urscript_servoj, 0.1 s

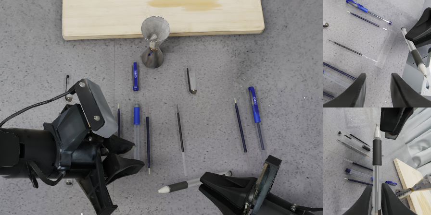R joints 4 64 -21 -79 -54 4, 231 -99 110, 50 82 -28, 67 -17 72, 10. L joints -25 86 -66 -53 57 58, 266 14 136, 9 -76 -65, -87 -37 31, 25. Camera 154 5 718, 30 -6 -95, -2 -100 6
servoj([0.0700, 1.1146, -0.3606, -1.3754, -0.9354, 0.0625]) # right
rq_move(230) # right
servoj([-0.4279, 1.5063, -1.1518, -0.9270, 0.9868, 1.0207]) # left
rq_move(192) # left

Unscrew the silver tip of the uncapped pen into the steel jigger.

servoj([0.2045, 1.1477, -0.3860, -1.2586, -0.8249, 0.0070]) # right
rq_move(255) # right
servoj([-0.3469, 1.3228, -0.9107, -1.1905, 0.9820, 1.4725]) # left
rq_move(191) # left
